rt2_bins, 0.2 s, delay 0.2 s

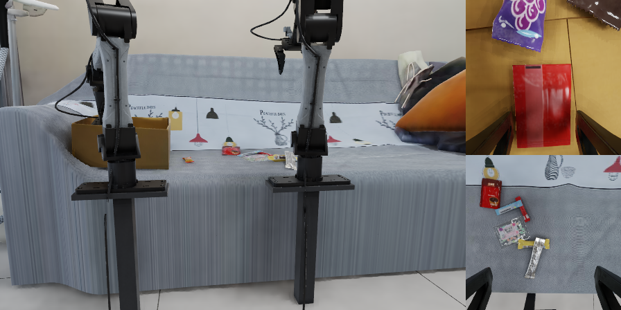R 272 -275 306, 46 -1 -89, 1 -100 2, 98. L 301 307 59, 32 -4 -95, -10 -100 1, 59. Camera -790 80 226, 97 -14 -18, -14 -99 0

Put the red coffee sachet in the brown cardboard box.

0 128 128 128 128 128 128 0 128 127 134 128 128 128 66
